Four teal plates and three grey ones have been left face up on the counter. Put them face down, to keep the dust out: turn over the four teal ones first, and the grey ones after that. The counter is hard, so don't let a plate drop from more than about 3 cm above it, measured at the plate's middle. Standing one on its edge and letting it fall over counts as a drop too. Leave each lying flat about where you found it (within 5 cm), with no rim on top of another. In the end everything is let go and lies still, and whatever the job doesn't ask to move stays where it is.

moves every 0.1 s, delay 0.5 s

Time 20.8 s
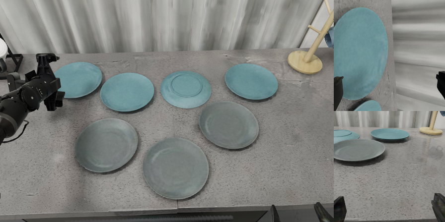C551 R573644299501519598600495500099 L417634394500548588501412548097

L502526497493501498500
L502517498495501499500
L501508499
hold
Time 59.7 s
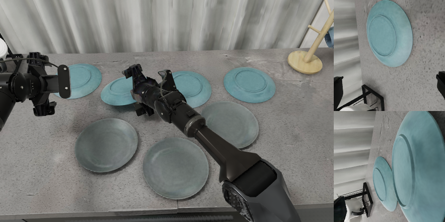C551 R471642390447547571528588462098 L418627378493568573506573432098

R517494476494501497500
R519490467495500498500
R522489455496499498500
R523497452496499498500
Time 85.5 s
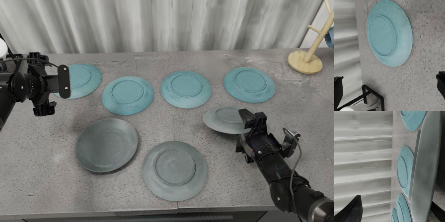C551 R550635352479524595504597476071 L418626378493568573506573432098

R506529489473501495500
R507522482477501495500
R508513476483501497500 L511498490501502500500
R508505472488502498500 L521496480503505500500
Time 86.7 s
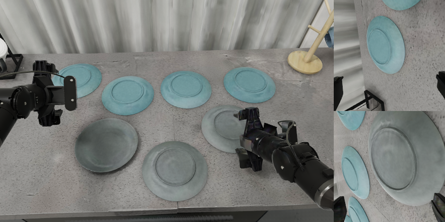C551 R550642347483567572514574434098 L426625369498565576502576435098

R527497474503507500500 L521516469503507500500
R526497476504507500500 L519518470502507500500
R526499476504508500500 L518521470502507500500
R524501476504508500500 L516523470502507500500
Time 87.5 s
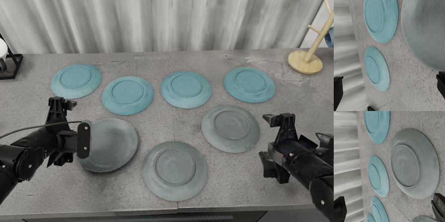C551 R561626334489553584507585448098 L442629345511558581492581442098

R513517490497505500500 L507519490499503501500
R511518492496504500500 L506519492498503501500
R510518494496504500500 L505517494
R509518495495503500500 L505516495498502501500
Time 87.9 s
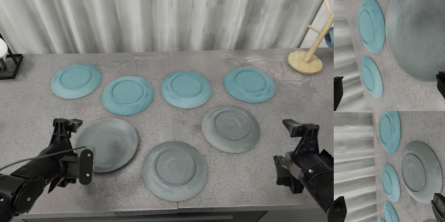C551 R568621328494542590504591458098 L446634335517556581489583445098

R508519496495503500500 L505515496
R507519497494503500500 L504515497498502501500
R507519497494503501500 L504515497
R507519498494503501500 L504514497
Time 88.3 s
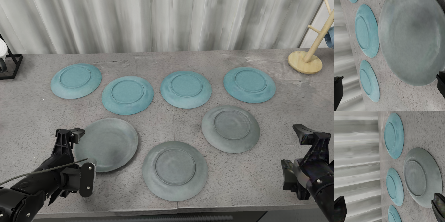C551 R571620324498538593502593462098 L447637330519555581487583446098

R506519500493502501500 L503513500
R504520502493501501500 L503512502
R502520502492501501500 L503511503
R502520502492501501500 L503511503
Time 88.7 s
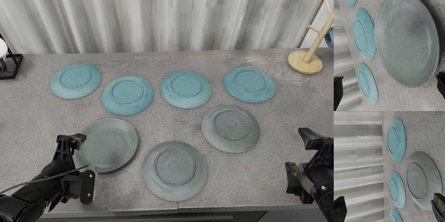C551 R573620322500535594502594465098 L448638328520555581486583447098

R502519502492501501500 L502511503
R502519502492501501500 L502511503
R501515501494501500500 L502510503
R501511501495500500500 L501509502
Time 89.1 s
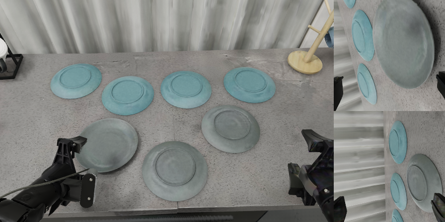C551 R574620321501533594502594467098 L448639327521555581486584447098

R500505500 L501506501
L500503500
hold
R500498500
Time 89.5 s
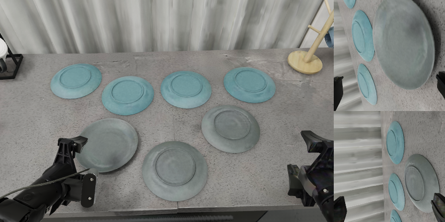C551 R574622321502536593501593464098 L448640327521555581486583447098

R500498501
R500498501
R500498500
R500498500
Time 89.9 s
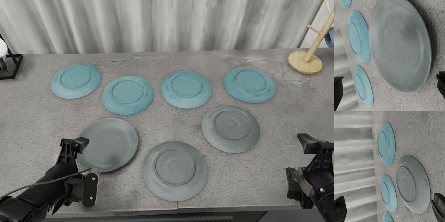C551 R574625321502540591502591460098 L449641327521557580486582445098

R500498501
R500498501
R500498500
R500498500
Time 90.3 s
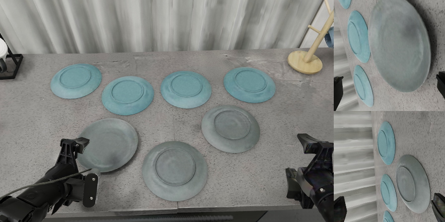C551 R574625321502540592501592460098 L449642327521557580486582445098

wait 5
L505511506
L508520511500501499500
L508519510
L506517509
L504514509
L503511507
L503506508
L503503509501498500500
L503504509
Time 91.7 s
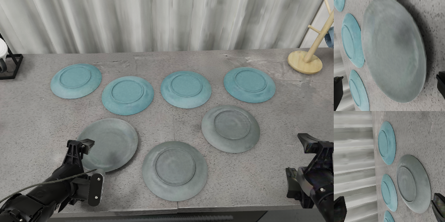C551 R574625321502540592501592460098 L450647330522557579485582445098

L502505507
L502504506
L503504506
L503503507
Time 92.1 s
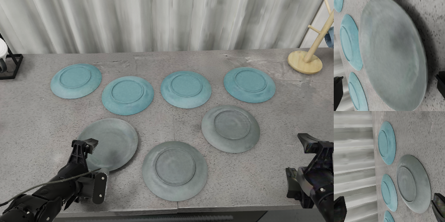C551 R574625321502540592501592460098 L451650333522556580485583446098

L502503506
L501503503
L500503500
L500503499
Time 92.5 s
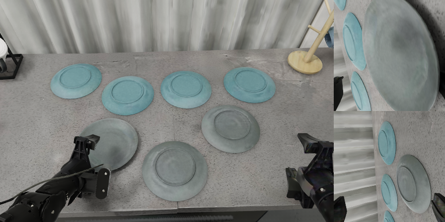C551 R574625321502540592501592460098 L452650336521554581486584447097

L500503499
L500503499
L499503499
L499503498
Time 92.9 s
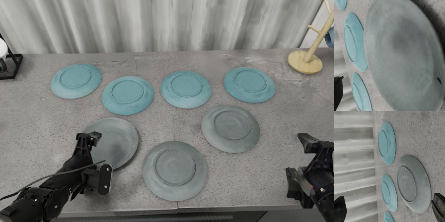C551 R574625321502540592501592460098 L453650338521555581486584447097

L500503498
L500503498
L500503498
L499502499
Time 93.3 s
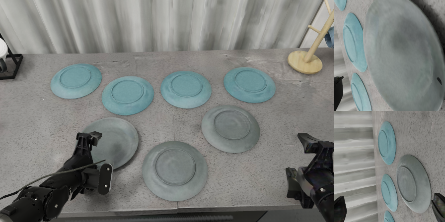C551 R574625321502540592501592460098 L453650338521555581486583447097

L499502499
L500502499
L500502499
L500502499
L499502499
L500502499
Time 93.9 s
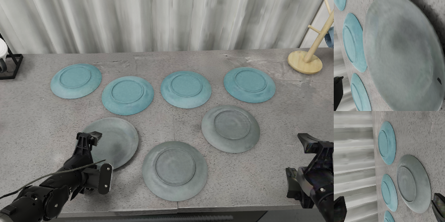C551 R574625321502540592501592460098 L453650338521555581486583447097

L500502499
L500502499
hold
hold
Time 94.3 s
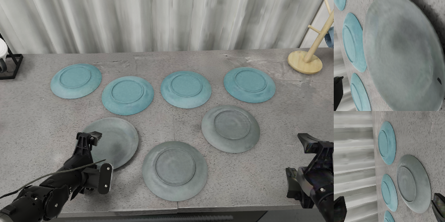C551 R574625321502540592501592460098 L453650338521555580486583446097

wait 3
L499501497497500501460
L499501496494500502460
L499496497495501502460
L500487501498501501460
L500482505500500501460
L500477507503499500467
L500475510505499500483
L501475510507499500500
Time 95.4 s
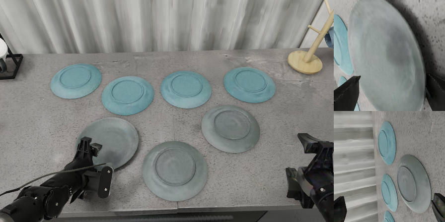C551 R574625321502540592501592460098 L453655334521564574484577438056

L502472509512498496500
L503466510518497491500
L505458512523497487497
L507450516528498485497
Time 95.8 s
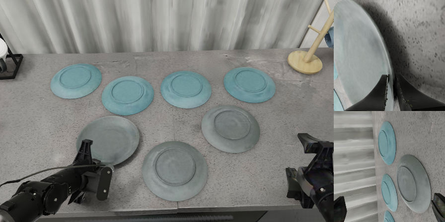C551 R574625321502540592501592460098 L452657332520570568483571432003

L508443518531499483497
L508440518532499482497
L508439517532499482497
L508437516533499483497
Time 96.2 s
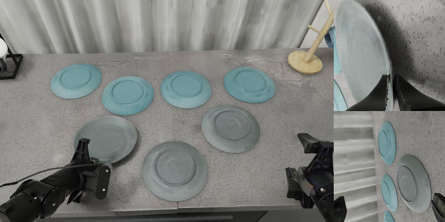C551 R574625321502540592501592460098 L451655332519568571486573433003

L507436515533499482497
L506435514533498482497
L505445511521495463497
L503454508509492444497
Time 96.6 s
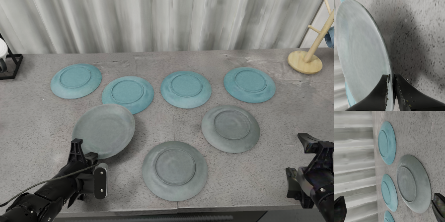C551 R574625321502540592501592460098 L452650334524551583499585448003

L503461506500492430497
L503463505497493426497
L502462505496494424497
L501461505497495424497
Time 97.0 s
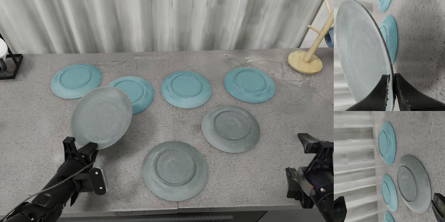C551 R574625321502540592501592460098 L453641337527528592514593467003

L501462504496496425497
L501462504495496425497
L501466503492497426497
L502476502486498426497
